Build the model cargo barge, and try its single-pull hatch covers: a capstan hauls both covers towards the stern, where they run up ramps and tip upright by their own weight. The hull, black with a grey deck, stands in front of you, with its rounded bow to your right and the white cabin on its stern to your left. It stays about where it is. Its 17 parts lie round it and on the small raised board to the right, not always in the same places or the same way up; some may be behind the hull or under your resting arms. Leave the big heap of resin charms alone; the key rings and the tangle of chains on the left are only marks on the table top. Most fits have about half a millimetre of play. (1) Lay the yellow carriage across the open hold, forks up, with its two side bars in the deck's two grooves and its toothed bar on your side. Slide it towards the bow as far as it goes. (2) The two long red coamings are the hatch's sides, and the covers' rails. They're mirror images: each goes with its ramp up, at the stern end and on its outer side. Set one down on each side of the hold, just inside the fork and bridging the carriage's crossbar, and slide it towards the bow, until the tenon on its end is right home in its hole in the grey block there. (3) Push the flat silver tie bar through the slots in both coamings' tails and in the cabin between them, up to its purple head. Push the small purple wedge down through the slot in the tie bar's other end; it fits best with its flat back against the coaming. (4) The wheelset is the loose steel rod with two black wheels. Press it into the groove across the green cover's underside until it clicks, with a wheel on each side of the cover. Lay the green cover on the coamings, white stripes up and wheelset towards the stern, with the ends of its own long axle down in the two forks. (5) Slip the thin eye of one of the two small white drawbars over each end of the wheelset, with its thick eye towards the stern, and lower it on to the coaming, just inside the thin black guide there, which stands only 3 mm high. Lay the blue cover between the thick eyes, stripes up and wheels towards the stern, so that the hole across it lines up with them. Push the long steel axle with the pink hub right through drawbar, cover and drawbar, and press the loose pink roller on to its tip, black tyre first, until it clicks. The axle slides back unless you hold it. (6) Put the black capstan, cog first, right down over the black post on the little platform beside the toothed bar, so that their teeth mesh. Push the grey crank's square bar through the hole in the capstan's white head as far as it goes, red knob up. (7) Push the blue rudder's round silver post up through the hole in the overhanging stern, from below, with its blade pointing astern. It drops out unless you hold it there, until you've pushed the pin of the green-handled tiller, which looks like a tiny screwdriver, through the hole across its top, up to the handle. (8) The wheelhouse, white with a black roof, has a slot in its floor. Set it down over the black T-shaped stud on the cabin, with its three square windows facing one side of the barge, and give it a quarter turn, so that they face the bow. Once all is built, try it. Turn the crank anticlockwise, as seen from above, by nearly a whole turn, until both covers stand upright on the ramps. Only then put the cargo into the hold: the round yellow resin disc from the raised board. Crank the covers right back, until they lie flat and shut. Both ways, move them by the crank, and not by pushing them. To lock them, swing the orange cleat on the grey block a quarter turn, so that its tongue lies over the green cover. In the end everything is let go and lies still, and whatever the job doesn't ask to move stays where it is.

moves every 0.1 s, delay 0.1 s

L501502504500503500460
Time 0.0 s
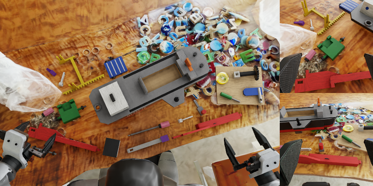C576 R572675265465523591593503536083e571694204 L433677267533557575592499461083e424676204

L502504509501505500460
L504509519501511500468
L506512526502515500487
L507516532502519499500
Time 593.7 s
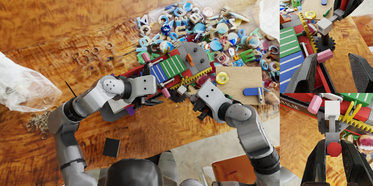C576 R542680289449575543564500577018e580649231 L520674291584555503503500400041e451668270

hold
hold
hold
hold
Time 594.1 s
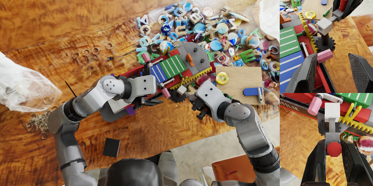C576 R542680289449575543564500577018e580649232 L520674291584555503503500400041e451668270

R499500501
R497500503
R497500502
R498500502
R498500502500501500490
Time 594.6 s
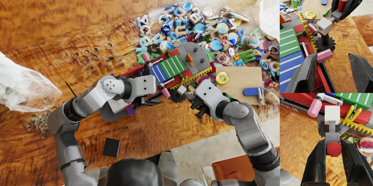C576 R541680290449575543564500577018e580649233 L520674291584555503503500400041e451668270

R497500503
R497500503
R496500504
R496500504
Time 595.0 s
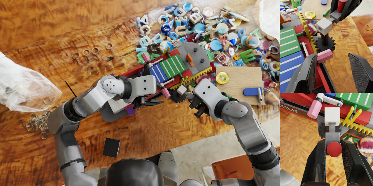C576 R540680290450575543565501576018e579649234 L520674291584555503503500400041e451668270

R496500504
R496500505
R495500505
R495500506
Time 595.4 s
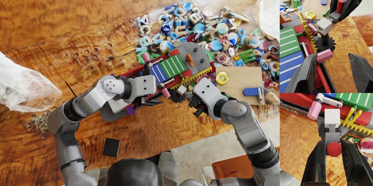C576 R540680291450575543566501575018e579649235 L520674291584555503503500400041e451668270

R494500506
R494500506
R494500505
R495500504
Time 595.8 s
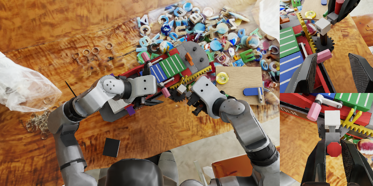C576 R539680292451576543566501575018e579649236 L520674291584555503503500400041e451668270

R495500503
R496500503
R496500503
R496500503
R495500503
R495500502
R495500503
R496500503
R496500503
R496500503
R495500502
R496501502500498501490
R498501502500497501490
R499501502500496500490
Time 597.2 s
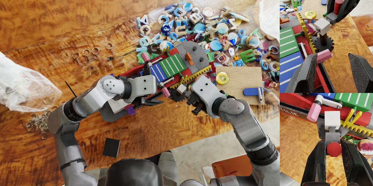C576 R539680292450576543566501575018e579649236 L520674291584555503503500400041e451668270

R499502502500496500490
R499502502500497500490
R499501501
R499502501
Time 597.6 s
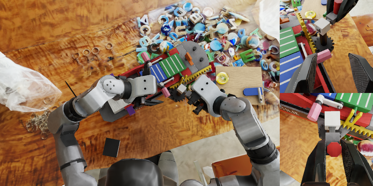C576 R539680292449576541564502577018e579649237 L520674291584555503503500400041e451668270

R498502501
R498502501
R498502501
R498502501
R498502501
R498502501
R498502501
R498502501
R498501500
R499501501
R499502500499499499490
R500502500498499497490
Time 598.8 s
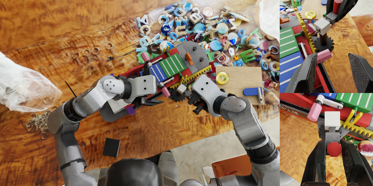C576 R539680292449576541564502577018e579650237 L520674291584555503503500400041e451668270

R499502501499499498490
R500502501
R501502500
R500502500
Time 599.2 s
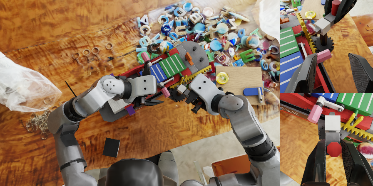C576 R538680293449576540562501578018e578650239 L520674291584555503503500400041e451668270

R500502500
R501502499
R501502499
R501502499
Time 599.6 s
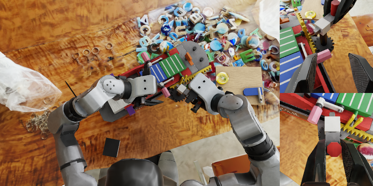C576 R538680293449576540562501578018e578650239 L520674291584555503503500400041e451668270

R501502499
R501502499
R502502499
R502502498
R502502498
R501502498
R501502499
R501502499
R502502499
R502502498
R501502498
R501502498498500499521
R502502498498500499521
R502502499499500499517
R502499501
R501498501
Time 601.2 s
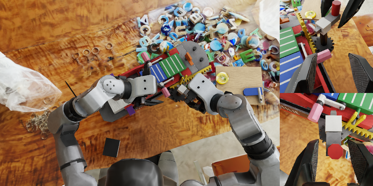C576 R538681293450578538562502578038e578650239 L520674291584555503503500400041e451668270

R501498501
hold
R502497500
R502495499
R504490498502501500500
R506486497
R509484497502502501500
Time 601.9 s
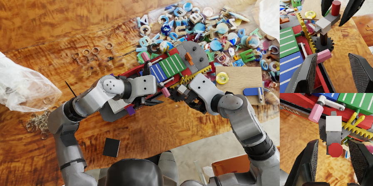C576 R538679292450577539562501578038e578649239 L520674291584555503503500400041e451668270

R510483498
R511485498501503500500
R513491501501506500500
R517498502501510500500
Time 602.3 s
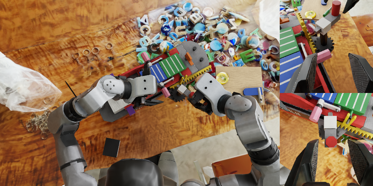C576 R541674291450576541565501576038e578648237 L520674291584555503503500400041e451668270

R518501503501511500500
R511501502500508501500
R510502502500507501500
R513504502500508501500
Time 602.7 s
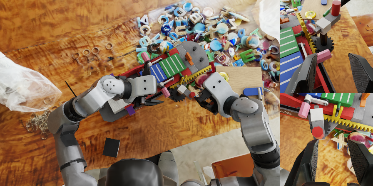C576 R546675293455576546573501569038e579648235 L520674291584555503503500400041e451668270

R516505502501509501500
R516504503501509501500
R515505503501509500500
R515506503501509500500
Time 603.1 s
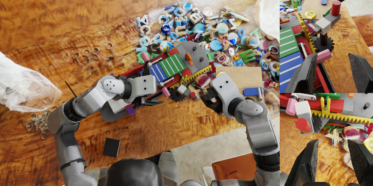C576 R552677293460576551580500561038e579648232 L520674291584555503503500400041e451668270

R516506502501508500500
R516505501501507501500
R516505501501507501500
R517505501501508500500
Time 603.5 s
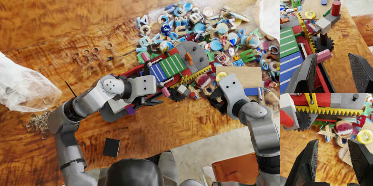C576 R558679294465576555585500553038e580648229 L520674291584555503503500400041e451668270

R516505501501508500500
R512503501501506500500
R512503500501505501500
R514503500501505500500
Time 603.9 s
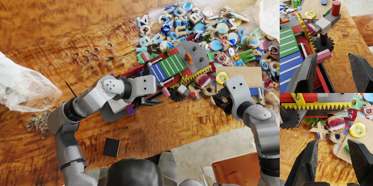C576 R562681294470575558589499546038e580648227 L520674291584555503503500400041e451668270

R517504499501506500500
R517504500501506500500
R518504499501507500500
R518504500501507500500
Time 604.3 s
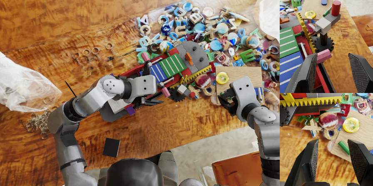C576 R568683294474575561592499540038e580648225 L520674291584555503503500400041e451668270

R518504499501507500500
R513503500501505500500
R514503499501504500500
R515503499502504500500
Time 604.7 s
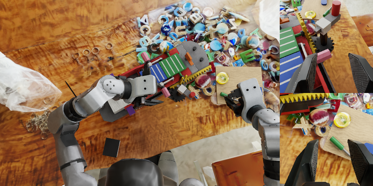C576 R573684294478575563594499534038e580648223 L520674291584555503503500400041e451668270

R518504498502505500500
R519503498502505499500
R518503498501505499500
R519504498501506499500
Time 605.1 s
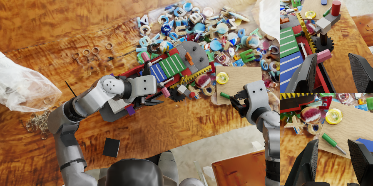C576 R578686294482574565596498529038e580648221 L520674291584555503503500400041e451668270

R519504498501506499500
R520504497502506499500
R519503497502505499500
R519503497502505500500
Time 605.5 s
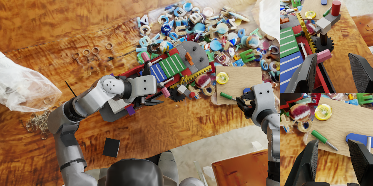C576 R584688293487573567597497523038e580648220 L520674291584555503503500400041e451668270

R518502497501504500500
R520502496501505499500
R520502496501505499500
R520503496502505499500
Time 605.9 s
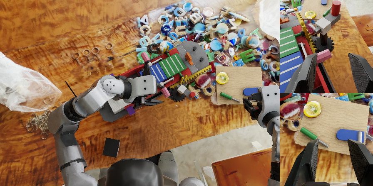C576 R590689292490573568598497518038e579648220 L520674291584555503503500400041e451668270

R520503496502504499500
R518502496502504499500
R514501497501503499500
R512502497501503499500
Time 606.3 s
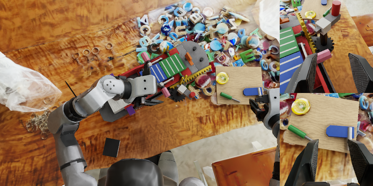C576 R595690292493571570599496514038e579648220 L520674291584555503503500400041e451668270

R513503497501503499500
R512503497
R512503497501503500500
R510503498
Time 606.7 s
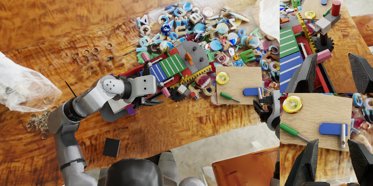C576 R598691291495571570599495512038e580648220 L520674291584555503503500400041e451668270

R510503498
R509502498501502500500
R509501497
R508501497501502499500
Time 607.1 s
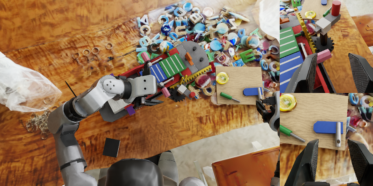C576 R601693291496571571599495510038e580648221 L520674291584555503503500400041e451668270

R508500498
R507501498
R507501498500502500500
R505500497
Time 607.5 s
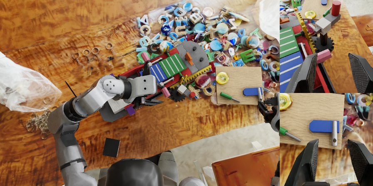C576 R603693291498570571599494509038e580648221 L520674291584555503503500400041e451668270

R504501498
R505502498
R505503499
R505503500
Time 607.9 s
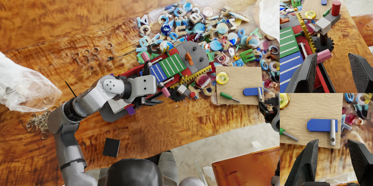C576 R604694291498571571599494509038e580649221 L520674291584555503503500400041e451668270

R505503499501502500500
R505503499
R503502499
R503501499
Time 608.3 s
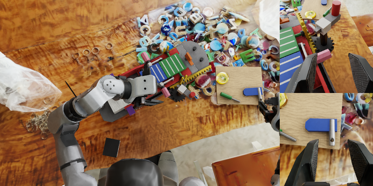C576 R604696291498570571599495508038e580649222 L520674291584555503503500400041e451668270

R503500499
R503500499
R502499498
R502499498
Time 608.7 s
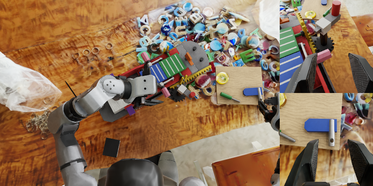C576 R604696292498570571599495508038e580649222 L520674291584555503503500400041e451668270

R502499498
R503499498
R502499498
R502499498
R502499498
R502499498
R502499498
R502499498
R502499498
R502499498
R502501499500501500488
R502504500500501500488
R501507502500501500493
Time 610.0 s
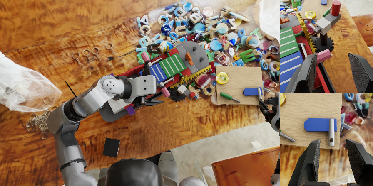C576 R604697292498570571600495508027e580650223 L520674291584555503503500400041e451668270

R501509503
R501508503
R502507503
R502506502
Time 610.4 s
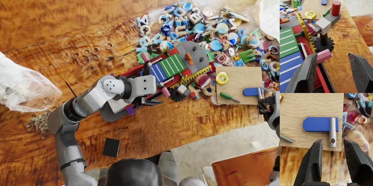C576 R604700293498571571600495508026e581650224 L520674291584555503503500400041e451668270

R502506502
R502505502
R502505502
R502504502
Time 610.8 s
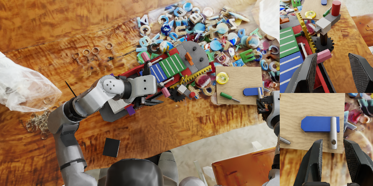C576 R604702294498570571600495508026e581651225 L520674291584555503503500400041e451668270

R502503502
R502503501
R503503501
R502504501
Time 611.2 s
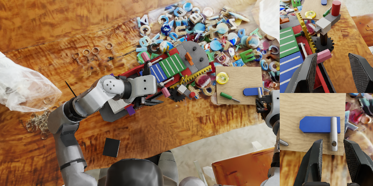C576 R604703295498571571600495508026e581652226 L520674291584555503503500400041e451668270

R502504502
R502504502
R502504502
R502502501
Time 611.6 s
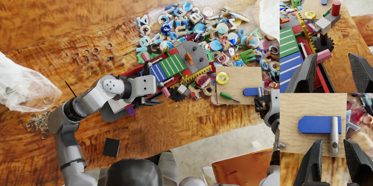C576 R604705295498570571600495508026e581652227 L520674291584555503503500400041e451668270

R502501500
R502502500
R502501500
R502500500
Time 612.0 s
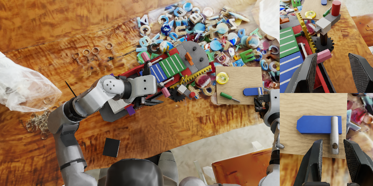C576 R604706296498570571600495508026e581653228 L520674291584555503503500400041e451668270

R502500500
hold
hold
R502499499
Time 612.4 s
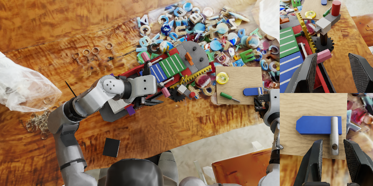C576 R604706296498570571600495508026e581653228 L520674291584555503503500400041e451668270

R502499499
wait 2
R501500499499500500474
R501500499499500500474
R501499499500500499487
R500499500500500500489
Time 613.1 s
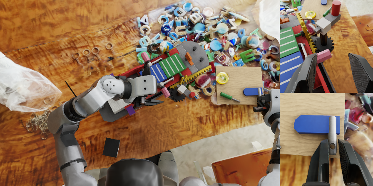C576 R605706296499571571600495507012e581653228 L520674291584555503503500400041e451668270

R499499500500500500489
R500500500500500500489
hold
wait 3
R500496501 L498499499503502501484
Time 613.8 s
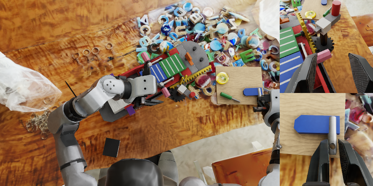C576 R605706296499571571600495507012e581653228 L520674291584555503503500400041e451668270

R500492501 L497499499505504502484
R499487501 L496498499507506503491
R498482502 L497498498509507504500
R497481502 L496498498510508504500
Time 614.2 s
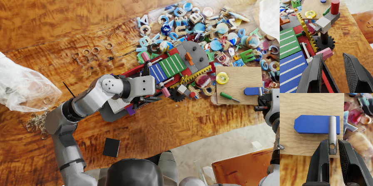C576 R605703296500571571600495506012e581652227 L519674291582557502499506400025e450666270

R496486502500498500490 L497499498508506503500
R494487503500498501490 L498499499507506502500
R492487504500497502490 L499499499507505502500
R490485505501497502490 L498498500507505503500
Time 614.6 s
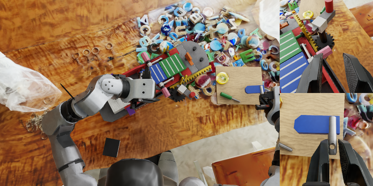C576 R603698297497571570600496508012e581651227 L518674290581559500490514401025e449665269

R490485505501497502490 L498498500507505503500
R489485506501497502490 L498498500507505502500
R489485506500497502490 L498499500507504502500
R487487506500497502490 L498498500507504502500
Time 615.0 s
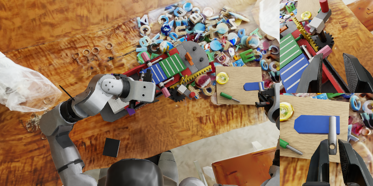C576 R600694298493571571599499511012e581651227 L517673290579561500485520403025e448664269

R486488506500496502490 L498498500507504502500
R485488507501496502490 L498498501506504502500
R484488508501495503490 L498498501506503502500
R484488507501495503490 L499498501506503501500
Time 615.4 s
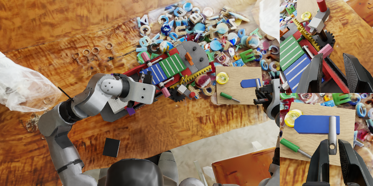C576 R595690300489570570599501515012e581651228 L517673290578563500479526406025e448663269

R484488507500496503490 L498498501506503501500
R485488507500496502490 L499498500506504501500
R486490506500496502490 L498499500505503502500
R487490505501496502490 L499498501506503502500
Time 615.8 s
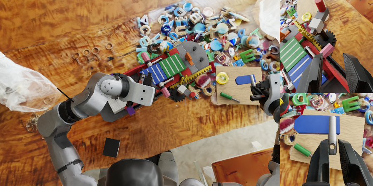C576 R591687302483570569598505519012e580650230 L516672290577563501476531408025e447662268

R486489506501496502490 L498498501506503502500
R483489507501496503490 L498498501506503501500
R483489507501496503490 L498498501506503501500
R483489506501496503490 L499498501506503501500
